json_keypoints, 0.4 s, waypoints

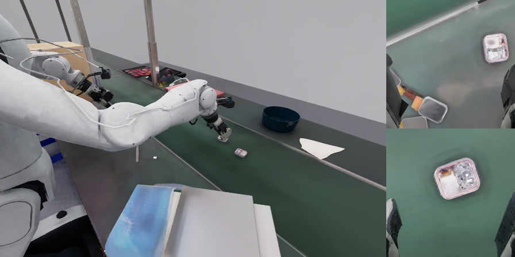R 657 -277 43, 53 -3 -85, -6 -100 0, 90. L 361 187 125, 61 -27 -74, -40 -91 1, 90. Camera 107 -687 484, 58 62 -53, 73 -68 1
{"right": {"points": [594.1, -273.6, 145.0, 660.3, -221.6, 43.2, 654.0, -331.9, 42.7]}, "left": {"points": [287.5, 219.6, 214.6, 338.3, 136.4, 125.5, 382.8, 237.0, 124.9]}}

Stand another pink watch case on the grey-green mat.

{"right": {"points": [606.3, -289.8, 134.1, 663.0, -232.8, 32.4, 675.2, -330.1, 32.0]}, "left": {"points": [287.8, 220.2, 215.1, 338.6, 137.0, 126.0, 383.2, 238.0, 125.5]}}
